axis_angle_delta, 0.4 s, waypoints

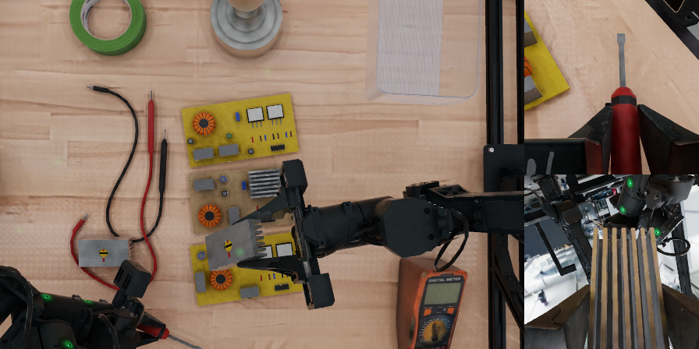R -73 -8 196, -17 98 7, -93 -18 32, 44. L -228 132 48, -34 -68 -65, -91 41 4, 17. Camera -4 -11 704, 3 -4 -100, 1 -100 4

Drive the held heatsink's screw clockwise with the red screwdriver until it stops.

right position: -0.2 0.0 -0.4; rotation: -1.00 -0.05 0.01 2.5; gripper: 0.0
left position: 0.7 -0.1 1.5; rotation: 0.40 0.86 0.32 16.4; gripper: 0.0
